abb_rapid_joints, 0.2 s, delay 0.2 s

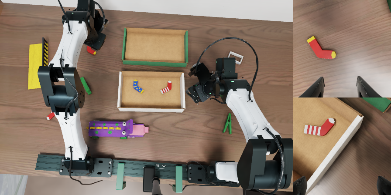R joints 6 89 56 -36 -21 -30, 333 -161 107, 32 39 -87, 65 -76 -10, 75. L joints 0 129 114 -60 -2 24, 503 266 117, 27 4 -96, -36 -92 -14, 36. Camera 10 23 925, 31 1 -95, 6 -100 1
T_ROB_R: MoveAbsJ [5.8,88.7,56.3,-35.7,-21.0,-30.1], vmax, fine, tool0;
T_ROB_R: g_MoveTo 74.5;
T_ROB_L: MoveAbsJ [0.0,129.1,114.5,-60.0,-2.1,23.9], vmax, fine, tool0;
T_ROB_L: g_MoveTo 36.1;

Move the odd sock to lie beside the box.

T_ROB_R: MoveAbsJ [0.3,95.3,64.7,-36.3,-16.0,-22.7], vmax, fine, tool0;
T_ROB_R: g_MoveTo 81.8;
T_ROB_L: MoveAbsJ [3.2,135.1,118.9,-57.5,-0.5,11.9], vmax, fine, tool0;
T_ROB_L: g_MoveTo 36.0;
